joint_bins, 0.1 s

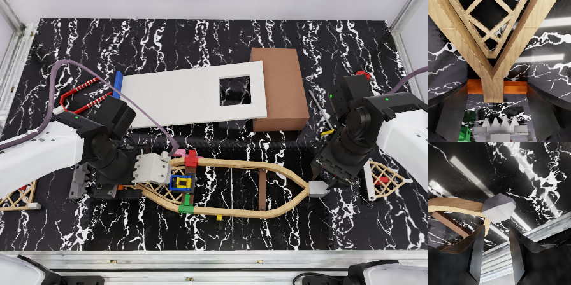R joints 9 83 58 -62 5 47, 223 -258 90, 7 -9 -99, -62 -79 3, 30. L joints -25 93 52 -44 12 69, 241 194 21, -2 -22 -97, -100 8 0, 71. Camera -10 -11 724, 45 -1 -89, 0 -100 1

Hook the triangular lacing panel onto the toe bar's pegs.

113 128 125 135 135 134 88 128 128 128 128 128 128 163
